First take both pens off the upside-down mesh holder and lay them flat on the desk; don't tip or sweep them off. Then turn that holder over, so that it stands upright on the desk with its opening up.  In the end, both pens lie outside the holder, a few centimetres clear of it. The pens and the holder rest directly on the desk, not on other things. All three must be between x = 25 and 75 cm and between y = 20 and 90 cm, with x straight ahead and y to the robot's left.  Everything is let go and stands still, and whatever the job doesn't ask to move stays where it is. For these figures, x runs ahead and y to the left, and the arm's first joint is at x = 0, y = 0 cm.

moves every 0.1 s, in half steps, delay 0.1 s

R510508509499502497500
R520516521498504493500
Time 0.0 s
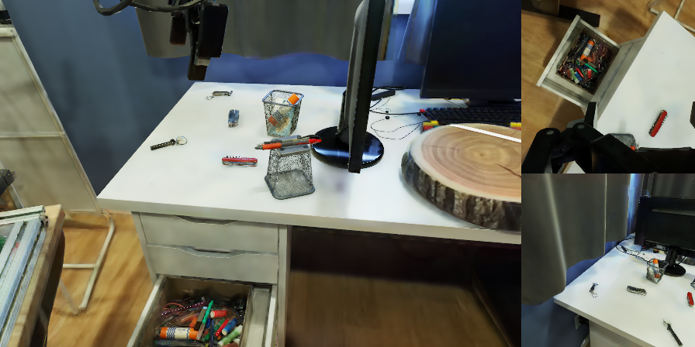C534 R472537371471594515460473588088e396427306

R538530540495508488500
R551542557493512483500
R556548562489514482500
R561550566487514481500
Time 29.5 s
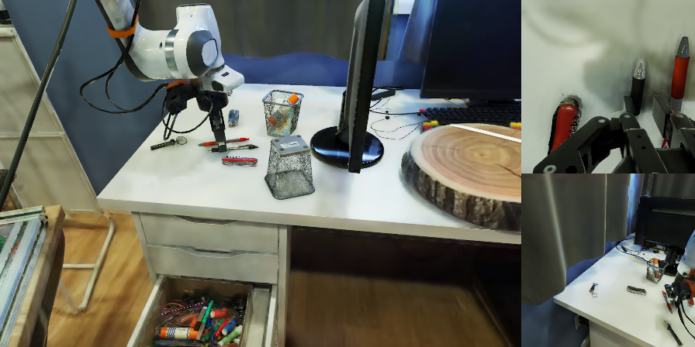C534 R471617453511599502482500598025e431475371

R499496497
R499496497
R499496497
R499496497
R499496497
R499496497
R499496497
R499496497
R499496497
R499496497
R499496497
R497498495
R497498495
R497500495
R497500495
R497500495
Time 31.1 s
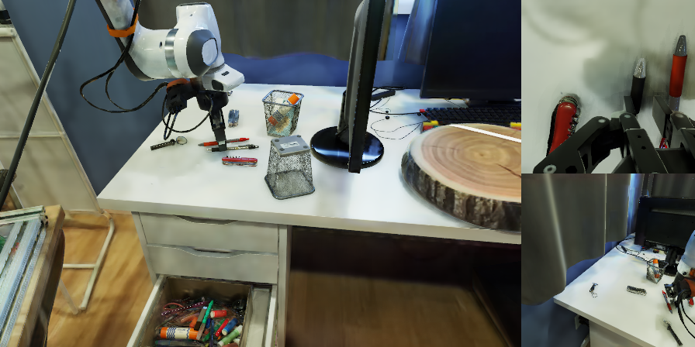C534 R471617453511599502482500598025e431474371

hold
hold
hold
hold
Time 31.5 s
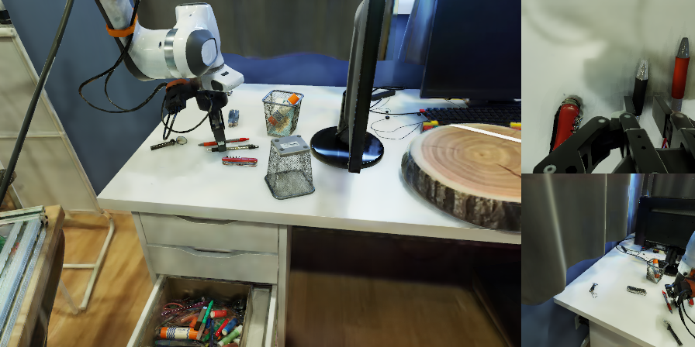C534 R471617452510599502482500598025e431474371

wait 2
R499492502
R499484502
R502460501
R501438498
R508422490496510499500
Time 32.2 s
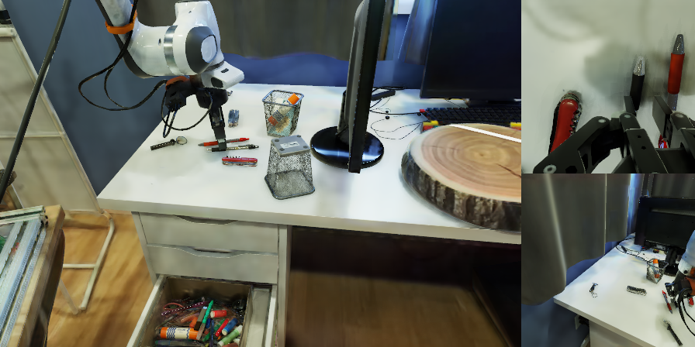C534 R471614453511599503482499598025e430472370

R511414480492518498500
R521424469490532492500
R525436462489540490500
R526450460487548489500
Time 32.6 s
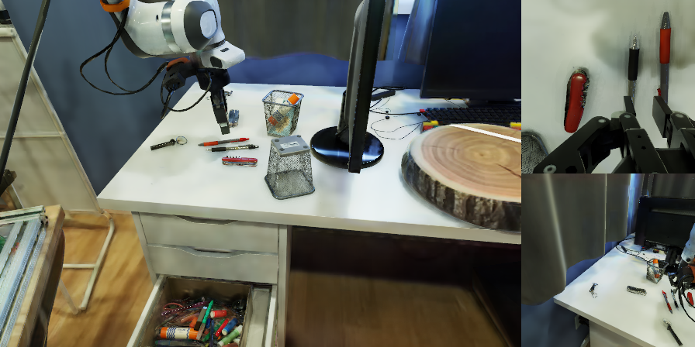C534 R475601451515599500494501600025e427465367

R528458459487550487500
R529462461487552487540
R533462462487552487540
R535466463487552487540
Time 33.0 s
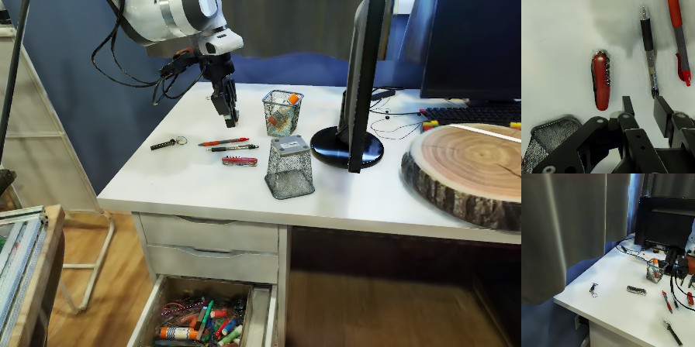C534 R481595445521597490520506598036e423462367

R540468467488552486540
R543474470488552486540
R545480472488550486534
R547484473488550486525
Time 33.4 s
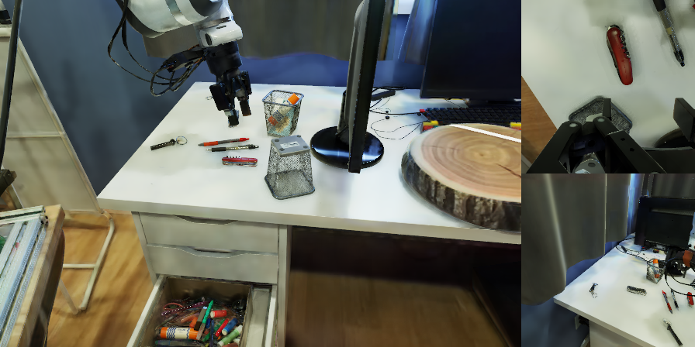C534 R487590438524595479546508589071e421461367

R548490476488550486517
R549494478488552486508
R550498481488552486500
R548502482490552486500
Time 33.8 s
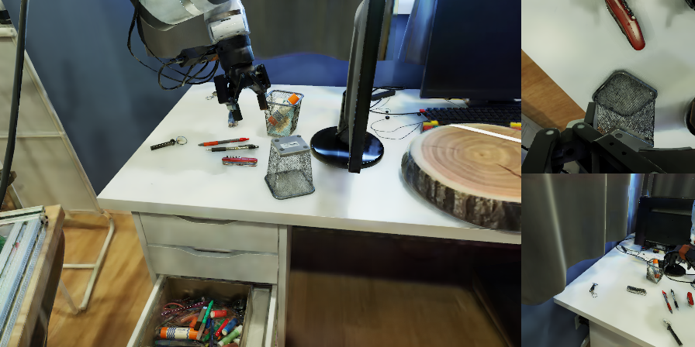C534 R495586430525591468568507573088e421462368

R547502484490552486500
R544502487489550488500
R540504492489544488500
R532506500492536491500
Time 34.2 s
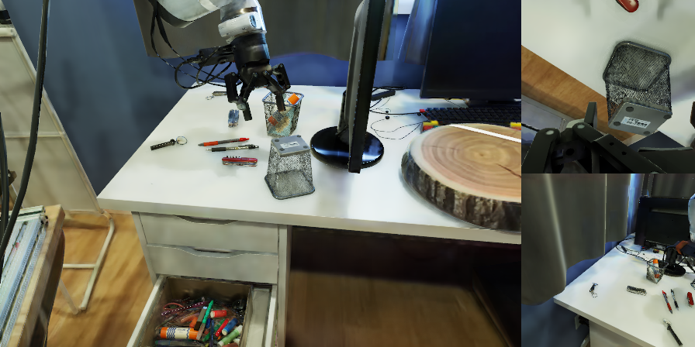C534 R502583424523588458584504553088e422466370

R524510504494530494500
R519512506493526496500
R515512507494522498500
R514512509496520499500
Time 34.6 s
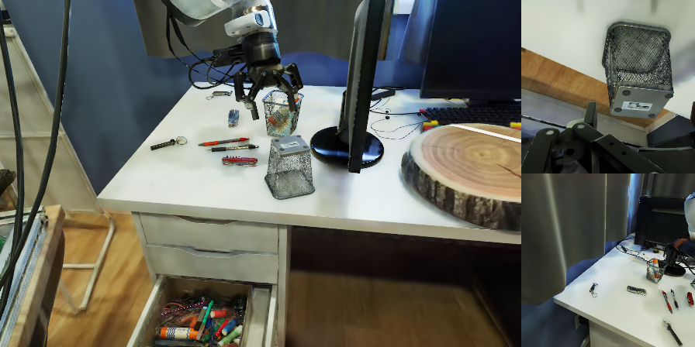C534 R506582421521585452591501541088e423469372

R511512510496518499500
R511512510496518501500
R512512508497518501500
R509514511497514501500
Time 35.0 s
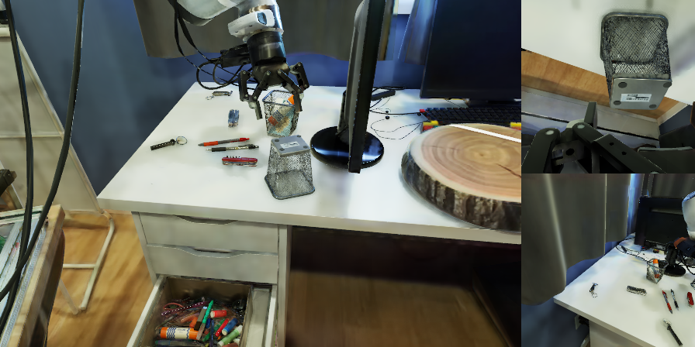C534 R508581420519584449594499533088e424471373

R506516515499508504500
R501518517499506504500
R496518520500504506500
R494518519500502506500
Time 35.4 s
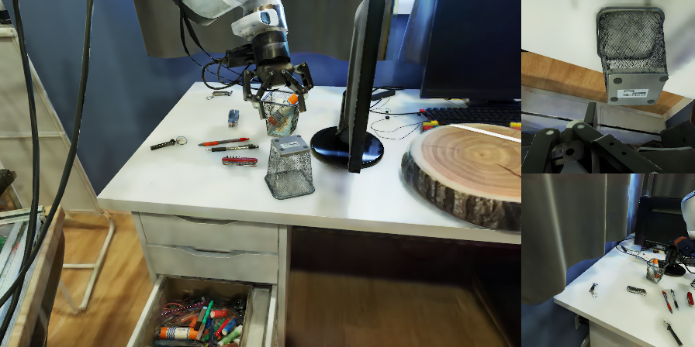C534 R510581419519583448595498531088e425473373

R494518519500502506500
R498514520
R502508520
R504500520
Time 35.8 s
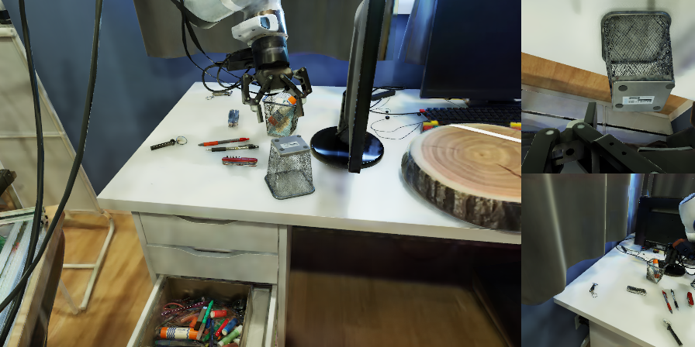C534 R509584420516583447596500529088e426475374

R504494514
R501492509
R499492502
R496496499
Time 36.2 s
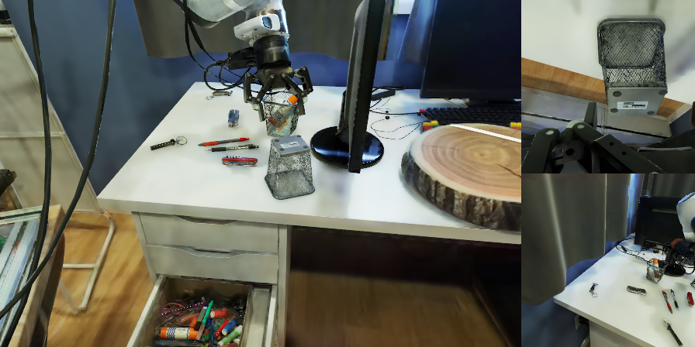C534 R510584422516584448596500529088e427477374

R495498496
R495500496
R495498496
R497498495
R497498495
R497498495
R497498495
R497498495
R497498497
R497498497
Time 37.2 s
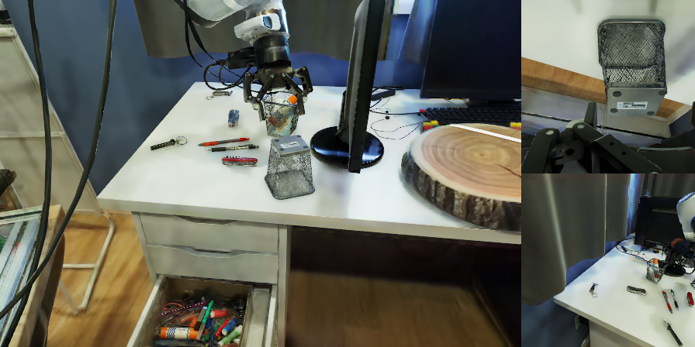C534 R509584422516584448596501530088e427477374

R498496499
hold
hold
hold
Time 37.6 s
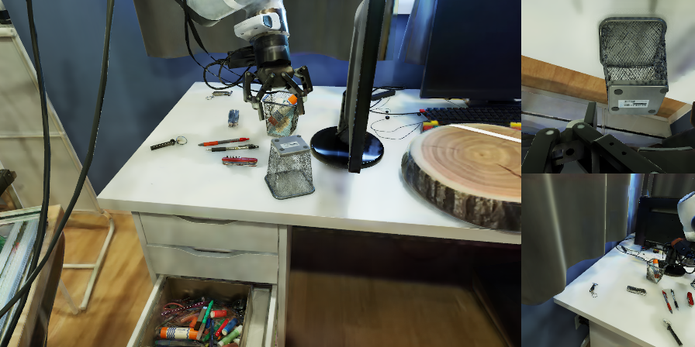C534 R509583421515584448596501529088e427476374

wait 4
R503508497
R505516491
R508534482
R514544477
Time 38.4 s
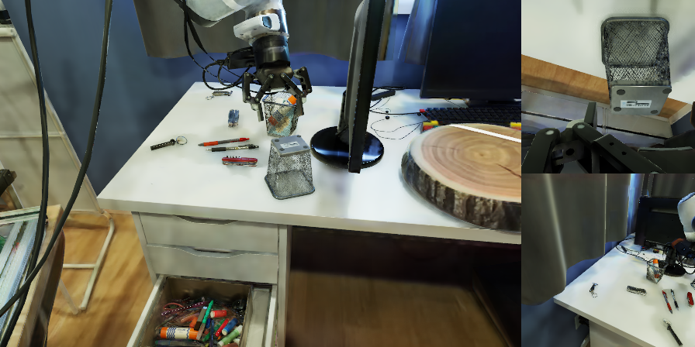C534 R509585420515584447596501529088e427476374

R516544478501498498500
R518542478
R519538481
R519536485
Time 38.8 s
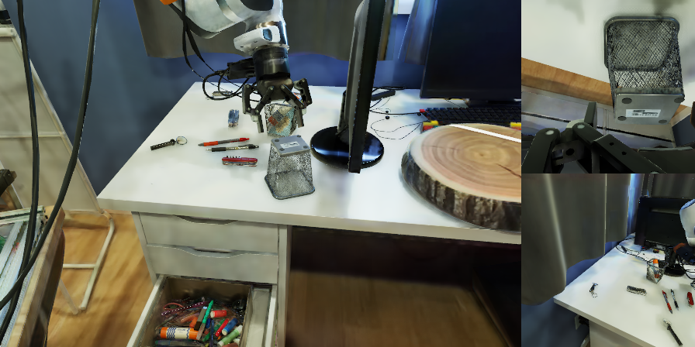C534 R509590417515584447596502529088e427476374

R521532488501496496500
R522530490
R521524492
R522526490
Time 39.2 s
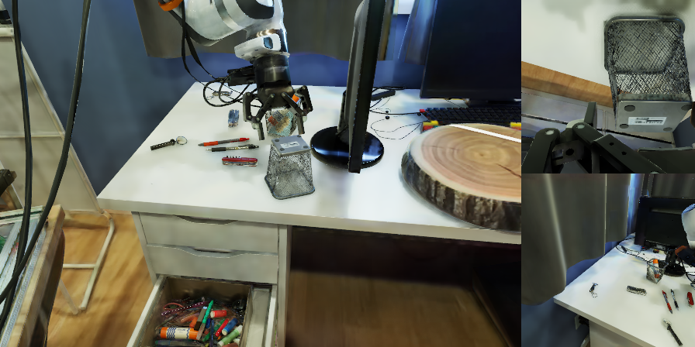C534 R509592415515584448595501530088e427476374

R523530488
R522534484
R519534485
R518534485
